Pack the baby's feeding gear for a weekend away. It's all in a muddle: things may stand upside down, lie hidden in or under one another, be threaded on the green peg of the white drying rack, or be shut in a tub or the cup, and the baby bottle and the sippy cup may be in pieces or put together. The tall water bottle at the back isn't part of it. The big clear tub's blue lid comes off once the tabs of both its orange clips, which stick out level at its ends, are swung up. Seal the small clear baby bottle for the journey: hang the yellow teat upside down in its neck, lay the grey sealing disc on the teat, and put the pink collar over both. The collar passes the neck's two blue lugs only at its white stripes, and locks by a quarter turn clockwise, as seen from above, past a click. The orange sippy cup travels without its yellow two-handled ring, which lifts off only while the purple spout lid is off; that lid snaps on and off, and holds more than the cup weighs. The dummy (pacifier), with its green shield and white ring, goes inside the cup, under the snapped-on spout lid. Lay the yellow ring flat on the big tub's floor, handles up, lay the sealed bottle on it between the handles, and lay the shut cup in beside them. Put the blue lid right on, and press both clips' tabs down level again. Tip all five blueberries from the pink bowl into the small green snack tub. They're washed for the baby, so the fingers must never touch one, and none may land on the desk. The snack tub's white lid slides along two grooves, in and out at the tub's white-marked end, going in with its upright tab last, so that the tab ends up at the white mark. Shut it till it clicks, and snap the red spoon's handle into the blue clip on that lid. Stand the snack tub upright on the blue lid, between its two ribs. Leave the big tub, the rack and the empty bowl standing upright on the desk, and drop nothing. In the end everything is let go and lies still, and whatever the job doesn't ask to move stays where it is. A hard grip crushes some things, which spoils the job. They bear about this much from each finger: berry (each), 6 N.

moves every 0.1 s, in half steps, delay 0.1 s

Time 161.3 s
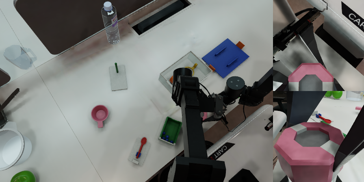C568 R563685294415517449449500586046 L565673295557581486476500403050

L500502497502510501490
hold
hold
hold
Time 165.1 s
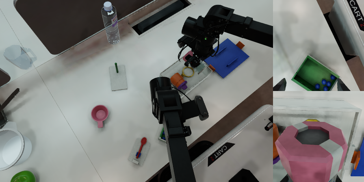C568 R568673349508599494578497562046 L544662286549587502517493402061

R488490499500502507490
R493490500501502506490
R496494499
R497496498
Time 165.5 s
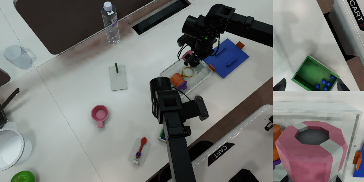C568 R567672349505600495579499562046 L544662286549587502517493402061

R498500499
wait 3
R499526502
R499554502503500502490
R496568502
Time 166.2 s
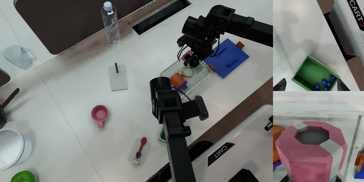C568 R567675349505600494579500561046 L544662286549587502517493402061

R494564505
R493548507
R495536507
R497520505
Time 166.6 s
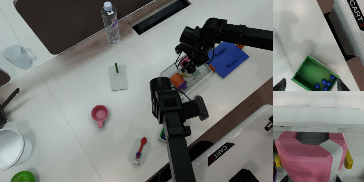C568 R567685349504600495579500561046 L544662286549587502517493402061

R500512503
R502508504
R503506502
R503506502
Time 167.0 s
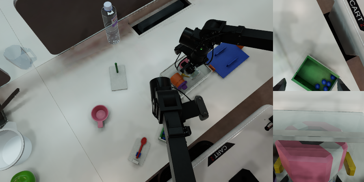C568 R566687349503600496579500561046 L544662286549587502517493402061

R503506502
R503506502
R502504501
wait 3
R502500501500500500514
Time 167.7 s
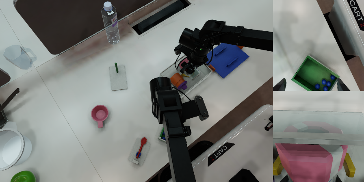C568 R566687349503600496579500561046 L544662286549587502517493402061

R502500501500500500506
hold
hold
hold
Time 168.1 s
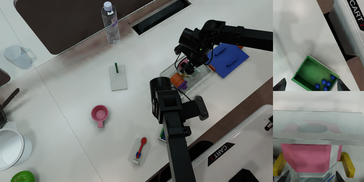C568 R566687349504600496579500561052 L544662286549587502517493402061

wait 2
R500462500
R499424502
R514404505500512500500
R531406507498524499500
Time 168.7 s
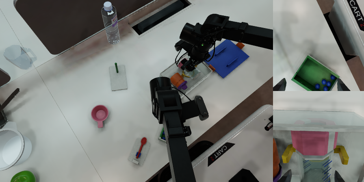C568 R566679350503600497579500561052 L544662286549587502517493402061

R558440519498548499512
R574472527498566499512
R579496531500576500515
R571502531502578501509
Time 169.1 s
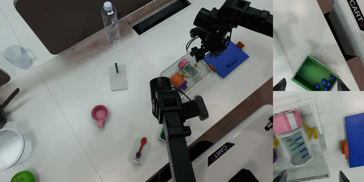C568 R577669355503600496594498534065 L544662286549587502517493402061

R567504533503578502513
R567508533503578502509
R570516532502578504511
R571520535504578505507
